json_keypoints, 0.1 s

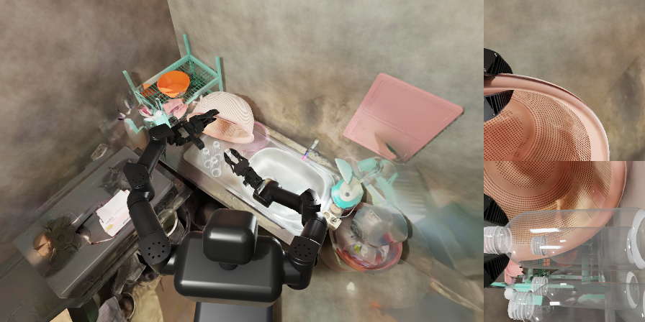R 602 77 177, 73 68 0, -68 73 0, 28. L 718 138 364, 66 -75 2, 2 -1 -100, 11. Camera -122 -47 1397, 49 3 -87, 7 -100 0
{"right": {"points": [513.9, -4.6, 176.3, 618.0, 59.7, 176.6, 585.4, 94.7, 176.6]}, "left": {"points": [639.2, 227.8, 362.4, 718.6, 137.6, 348.7, 718.1, 137.8, 379.8]}}

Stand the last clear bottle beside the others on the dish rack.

{"right": {"points": [516.0, -1.7, 175.0, 610.8, 72.6, 175.4, 596.9, 87.5, 175.4]}, "left": {"points": [639.1, 227.9, 362.4, 718.4, 137.6, 354.3, 718.1, 137.8, 374.3]}}
